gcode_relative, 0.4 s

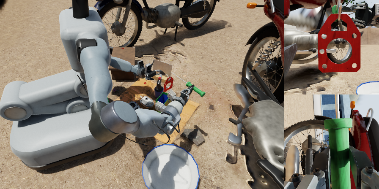R 485 -313 467, 86 50 7, -7 -3 100, 22. L 413 -49 361, 25 -89 38, -96 -27 0, 100. Camera -20 -871 1109, 24 66 -71, 94 -35 0

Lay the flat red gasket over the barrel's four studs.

T1 G91 G1 X0.0 Y0.0 Z0.0 A0.0 B0.0 C0.0 S0.6
T2 G91 G1 X2.3 Y-9.3 Z3.3 A0.0 B0.0 C0.0 S101.0
